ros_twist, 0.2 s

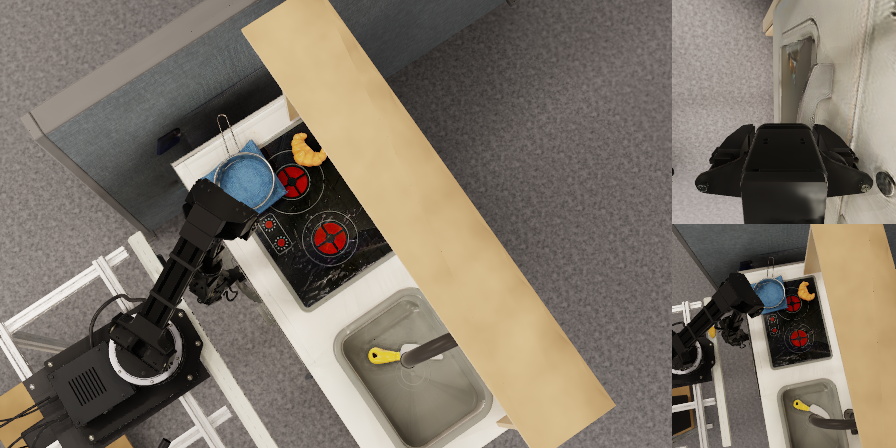R 153 53 -155, 23 3 -97, 97 4 23, 55. Camera 206 -221 1662, 9 15 -99, 85 -53 0

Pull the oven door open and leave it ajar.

twist: {linear: {x: -0.005, y: -0.004, z: 0.014}, angular: {x: -0.01, y: 0.02, z: 0.02}}
gripper: {position: 0.056}
